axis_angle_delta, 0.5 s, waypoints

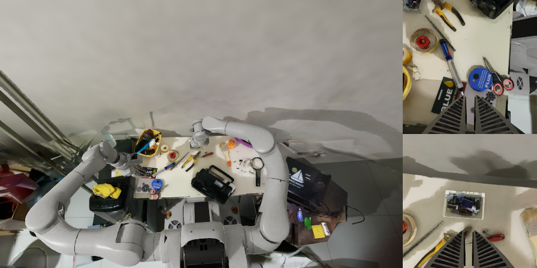R 580 -9 102, 25 2 -97, 8 -100 0, 12. L 411 316 132, 4 -32 -95, -99 -12 0, 13. Camera -82 -3 1302, 53 -2 -85, -6 -100 -2

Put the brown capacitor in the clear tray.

done
